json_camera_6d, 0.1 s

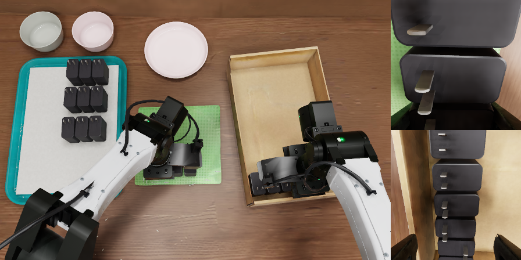R 229 102 749, 0 29 96, -12 -95 29, 63. L -85 84 831, -2 30 95, 3 95 -30, 56. Camera 877, 1 -28 -96
{"right": {"position": [0.229, 0.102, 0.749], "rotation": [-0.993, 0.116, -0.033, -0.121, -0.951, 0.286], "gripper": 0.063}, "left": {"position": [-0.085, 0.084, 0.831], "rotation": [0.999, -0.019, 0.028, 0.027, 0.953, -0.301], "gripper": 0.056}}

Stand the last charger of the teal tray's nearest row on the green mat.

{"right": {"position": [0.229, 0.103, 0.749], "rotation": [-0.993, 0.114, -0.033, -0.119, -0.951, 0.285], "gripper": 0.063}, "left": {"position": [-0.081, 0.071, 0.816], "rotation": [1.000, -0.025, 0.009, 0.027, 0.966, -0.256], "gripper": 0.083}}
